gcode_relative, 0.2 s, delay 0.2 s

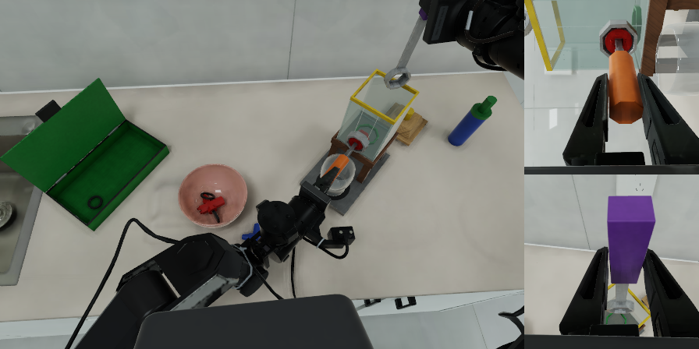R 490 -275 434, 93 8 -35, 8 -100 0, 22. L 389 -167 142, 70 -71 0, 0 1 -100, 22. Camera 98 -2 722, 47 -4 -88, -9 -100 0

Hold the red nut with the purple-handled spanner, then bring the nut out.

T1 G91 G1 X0.0 Y0.0 Z0.0 A0.0 B0.0 C0.0 S0.0
T2 G91 G1 X2.8 Y-2.6 Z0.0 A0.0 B0.0 C0.0 S0.0
